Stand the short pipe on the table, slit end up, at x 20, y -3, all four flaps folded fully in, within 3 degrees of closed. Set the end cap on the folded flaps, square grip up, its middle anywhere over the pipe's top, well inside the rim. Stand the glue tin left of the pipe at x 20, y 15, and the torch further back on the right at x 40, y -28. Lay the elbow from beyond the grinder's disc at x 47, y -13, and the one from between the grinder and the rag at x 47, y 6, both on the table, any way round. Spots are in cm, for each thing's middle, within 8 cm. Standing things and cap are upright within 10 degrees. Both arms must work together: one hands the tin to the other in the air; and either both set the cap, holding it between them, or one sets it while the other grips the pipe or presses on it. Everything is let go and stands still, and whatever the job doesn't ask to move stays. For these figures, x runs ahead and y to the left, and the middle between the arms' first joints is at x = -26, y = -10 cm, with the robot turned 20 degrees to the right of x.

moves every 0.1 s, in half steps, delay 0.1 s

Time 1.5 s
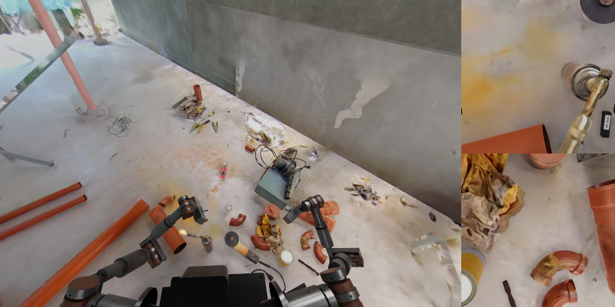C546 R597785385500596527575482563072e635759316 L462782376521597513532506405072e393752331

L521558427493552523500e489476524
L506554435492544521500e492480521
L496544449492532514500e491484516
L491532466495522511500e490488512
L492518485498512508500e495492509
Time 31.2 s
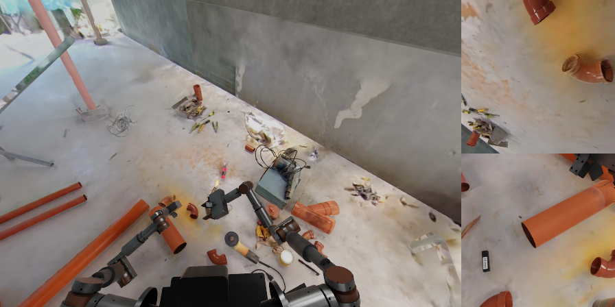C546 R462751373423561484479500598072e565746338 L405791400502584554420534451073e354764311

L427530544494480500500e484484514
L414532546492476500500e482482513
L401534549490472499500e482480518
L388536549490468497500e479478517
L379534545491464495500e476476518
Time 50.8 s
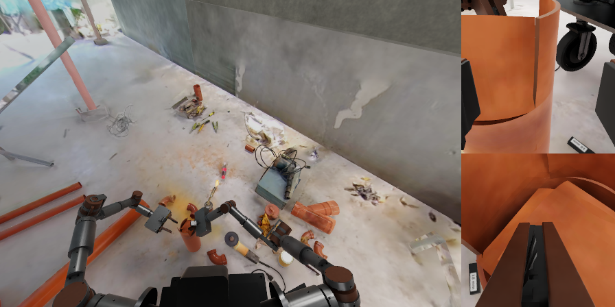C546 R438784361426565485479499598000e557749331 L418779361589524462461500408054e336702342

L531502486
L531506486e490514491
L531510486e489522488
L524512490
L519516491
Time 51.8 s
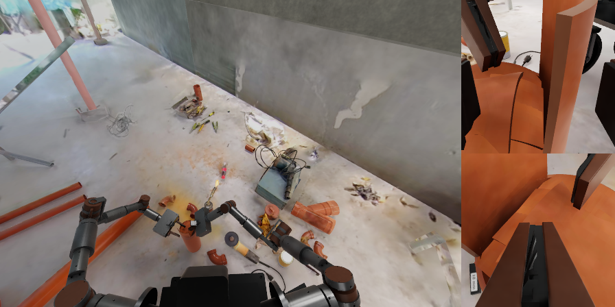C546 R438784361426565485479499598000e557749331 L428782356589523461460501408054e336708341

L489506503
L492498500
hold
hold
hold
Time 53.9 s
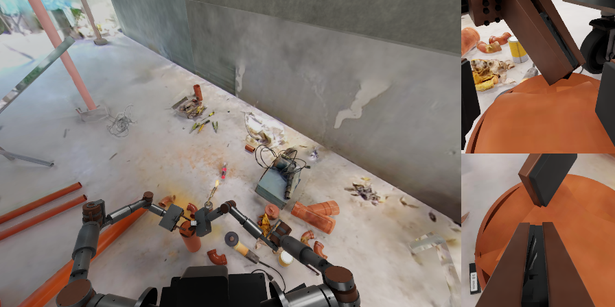C546 R438784361426565484479499598000e557749331 L435781366591523465462512408054e338716340

hold
hold
hold
hold
R510480503501500498540 L495476503504502499518
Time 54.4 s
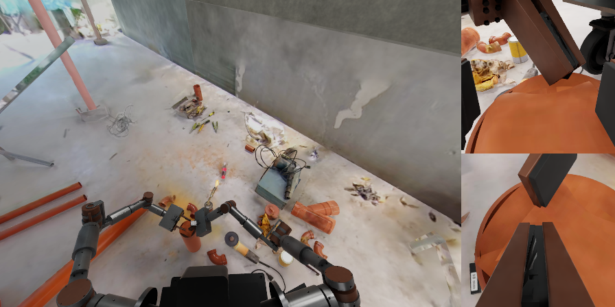C546 R438784361426565484479499598000e558749331 L435781366591523465462512408054e337714339

R520456504501500498540 L493454504504502499518
R549454504495504495540 L516448486508498517500
R574458502491510489532 L538452469515496534500
R604494499488520478519 L560466451521498541500e468426495
R627524493484526470500 L572488446526498549500e487476494
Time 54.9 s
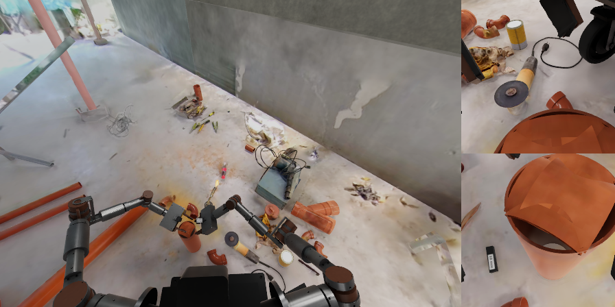C546 R455776360432572485488509599071e568750334 L443773360583548471461513409072e333703340

R632530490485528471500 L575496449526496547500
R636534491485530471500 L578504439527500551500
R632530488487528473500 L585524443528498554500
R634532490487530471500 L593542437530498554500e648536563
R632532490489530472500 L582574446527498545500e657560547
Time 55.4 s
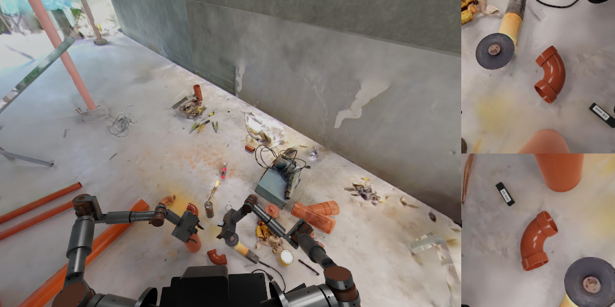C546 R492785357452587489520523595071e590755334 L460780347550586490459513410072e346705345

R634536488491530474500 L565596454515500534500
R634538490493530475500e579520473 L545614459507500525500
R634540490493530475500e576516468 L532618474508500517500e577602476
R632542488494530477500 L527618472506500516500e567608463
R633542486496528478500 L527618470504500516500
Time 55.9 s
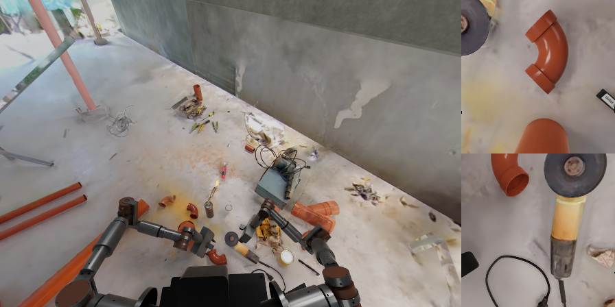C546 R527795353470595494551522583071e612758328 L472810338528596500457513411072e375723347

R630544487498528479500 L520592474503502511500
R632546488500526479500 L514566487504500509500
R634548484500526479500 L509534490
R635548486500528479500 L504506495
R631546485499526481500 Le495516490
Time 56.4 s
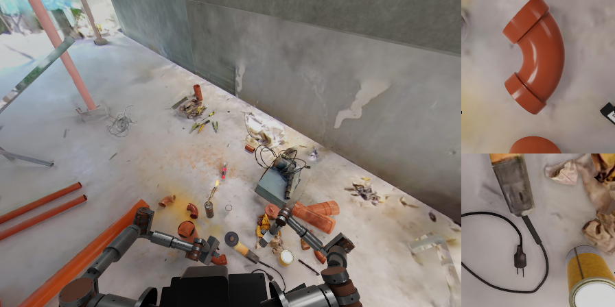C546 R563807350488599498574510566071e635756317 L476824335522598502456512411072e386735342

R625544484501524482500 Le493518490
R599534489502520486500
R574526490501514490500
R537512494500506494500
R510504495
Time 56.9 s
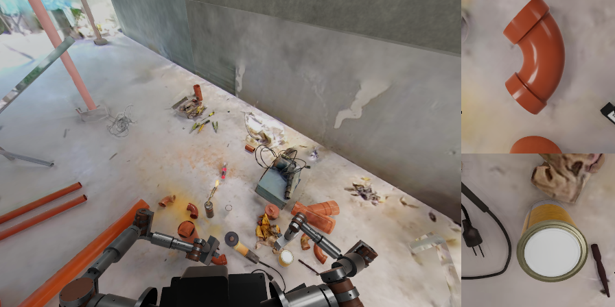C546 R586815348500600500584500554071e651751308 L476824335521598503455512411072e386736341

hold
hold
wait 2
R504524501 L499522502501500502500
R508548502 L497544503503500505500
R510570501 L497562503504500507500
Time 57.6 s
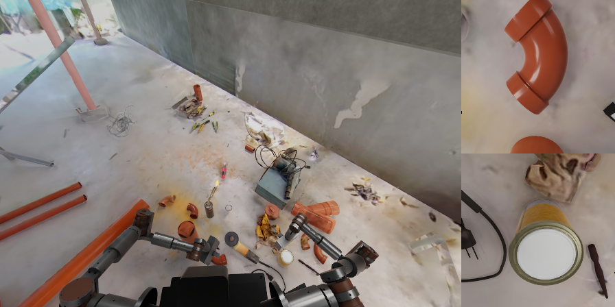C546 R586820349499600501584500554071e651752306 L475828336520598504456512411072e387738339

R512586501 L497574503504500509500
R511588497 L497578503504500509500
R510584495 L499576504504502509500
R506578493 L497562503504500507500
R502572492 L500546500
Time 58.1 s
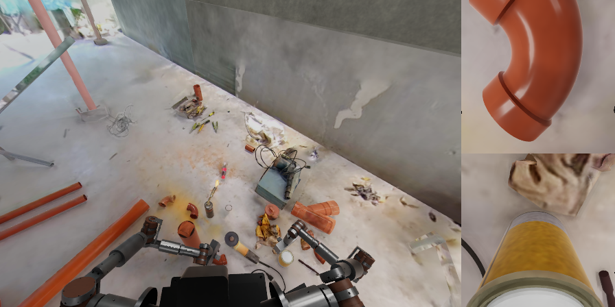C546 R589842349499600501584500554071e649757299 L474848338512599508454513412072e394745333

R506544487 L500536500
R510516480 L499528502e514504494
R512506480 L499524502e514504494
R511502482 L501524502
R511500484 L501524502
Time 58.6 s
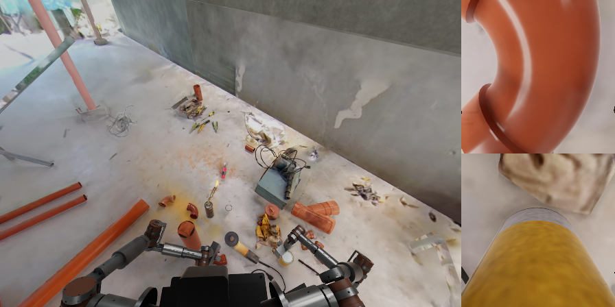C546 R591849346500600501585500553072e648758295 L474856339511599508455513412072e398748330

R511500482 L499524502
R511500482 L500526500
R511500482 L502524501
R507500490 L502524501
R503502497 L499524502
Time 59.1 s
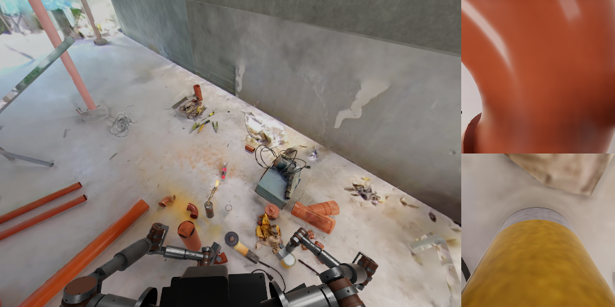C546 R593848342499600502584500554072e651757293 L475862340512599509454513412072e400751327

L500514500
hold
hold
hold
hold
R500500500500500500494 L500500500499500502460
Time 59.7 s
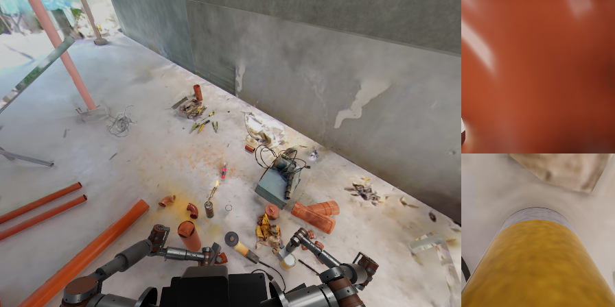C546 R593848342499600501584500554072e652757293 L475864340512599509455513412072e401752325

R498500499500500500494 L500500500499500502460
R500500500500500500494 L502500501500500500460
R500500500500500500504 L500500500500500500460
L500500500500500500460
hold
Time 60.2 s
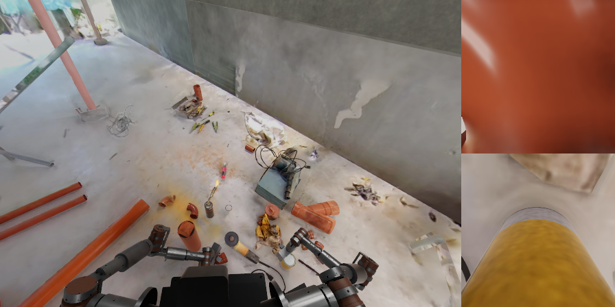C546 R593848342499600501584500554072e652757293 L475864340511599509454513412070e401751327

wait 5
R500500500500500500490 L499476496
L498450493
L494428513
L495410532502498501490
L493400560502494499490
L493396581502494499490
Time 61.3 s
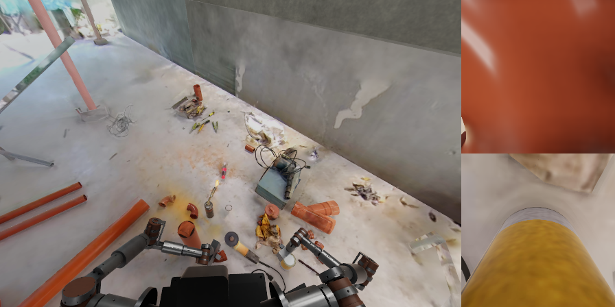C546 R593848342499600501584500554072e652757293 L474845343511599508456512411070e396742335

L492394587504494499490
L492394587504492499490
L492394587504492499490
L491392589504494499490
L489394588504494499490
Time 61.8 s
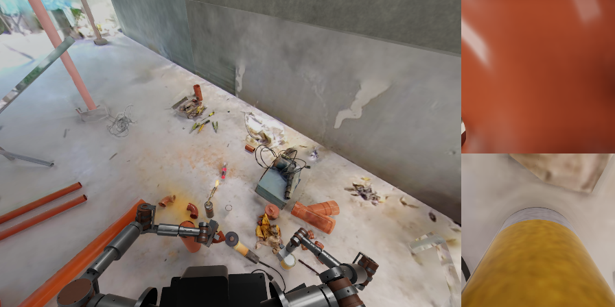C546 R593848342499600501584500554072e652757293 L471817366510599512461515409070e390726346

L487396590504492499490
L471408594504492499490e480468513
L455418599504492499490e471480508
L435444596502490499490
L417462595502490499490
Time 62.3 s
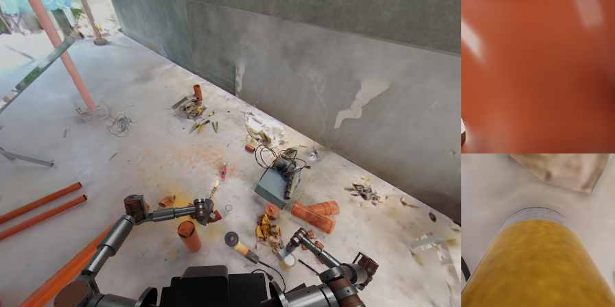C546 R593848342499600501584500554072e652757293 L461794391509598516468518407070e383716350

L403482591504490499490
L397498585504490499490e443512494
L389520568504490499490e441530487
L387536559504490499490
L389560539502492501490
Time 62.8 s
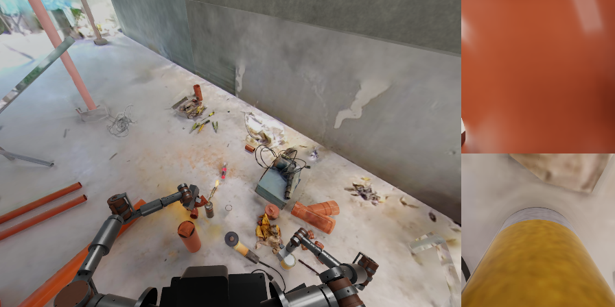C546 R593848342499600501584500554072e652757293 L434796413509598520476522405070e368716349

L391576523502492501490
L396588506502494499490e443550467
L402598493500494500490e448556462
L405602490500494500490
L406602488500494500490
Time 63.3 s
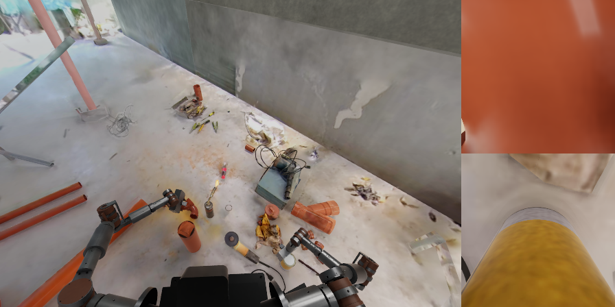C546 R593848342499600501584500554072e652757293 L408819416509597523481525405070e355727342

L408600486500494500490
L406602486502494501490
L416602487
L426600489500496500490
L460588493e538528496
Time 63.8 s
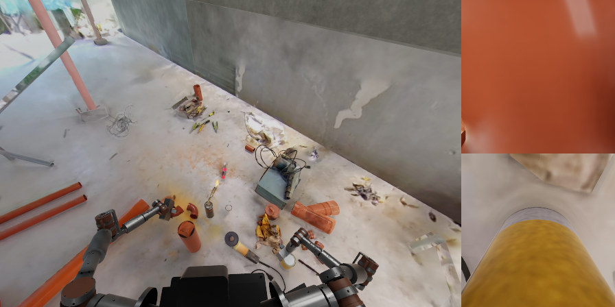C546 R593848342499600501584500554072e652757293 L382846415507596526486526405070e352737335

L489576495e561524505
L498548499
L507528496
L496522499
L502522499
